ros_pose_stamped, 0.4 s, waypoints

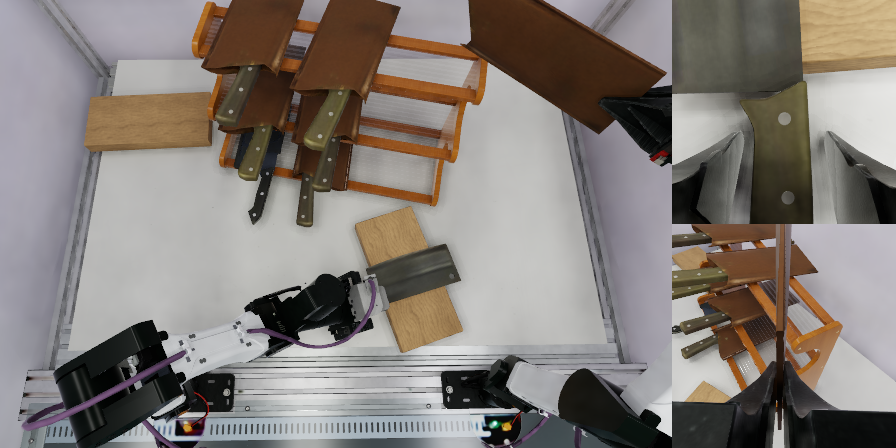R 339 -317 474, 69 72 -5, 72 -69 6, 5. L 162 -46 22, 20 -78 -59, -97 -24 -1, 59. Camera 56 15 885, 31 -2 -95, -1 -100 1
right_pose: {position: {x: 0.3393, y: -0.3169, z: 0.4736}, orientation: {x: -0.658, y: -0.306, z: -0.640, w: 0.251}}
right_gripper: {position: 0.0054}
left_pose: {position: {x: 0.1619, y: -0.0461, z: 0.0219}, orientation: {x: 0.702, y: -0.552, z: 0.359, w: 0.273}}
left_gripper: {position: 0.0589}

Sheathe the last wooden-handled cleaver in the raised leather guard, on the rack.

right_pose: {position: {x: 0.3385, y: -0.3046, z: 0.4747}, orientation: {x: -0.653, y: -0.318, z: -0.636, w: 0.262}}
right_gripper: {position: 0.0000}
left_pose: {position: {x: 0.1600, y: -0.0436, z: 0.0095}, orientation: {x: 0.706, y: -0.554, z: 0.351, w: 0.268}}
left_gripper: {position: 0.0425}
